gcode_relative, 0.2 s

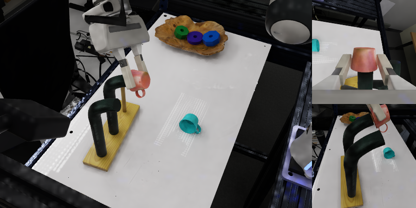R 524 197 295, -55 42 -72, 11 89 44, 55. Camera 229 709 870, 28 -60 -75, -90 -43 0

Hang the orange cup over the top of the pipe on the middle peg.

G91 G1 X8.0 Y1.1 Z-3.3 A0.0 B0.0 C0.0 S15.1
